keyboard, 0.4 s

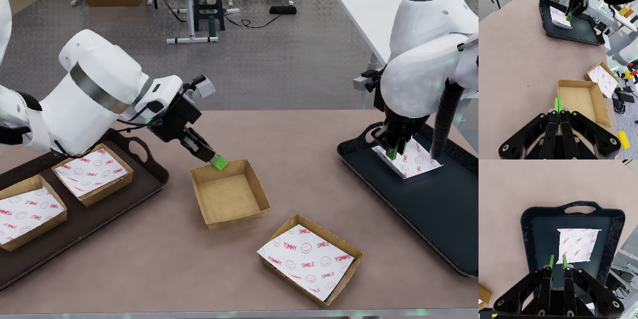R 345 486 587, 18 98 9, 88 -20 43, 22. L -43 485 545, 69 72 -7, 27 -35 -90, 2. Camera 564, 0 66 75, 100 0 0

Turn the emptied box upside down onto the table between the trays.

R> a82 r42 s30 k1 q24 j8 L> a23 r45 s5 k11 q7 j16 x1
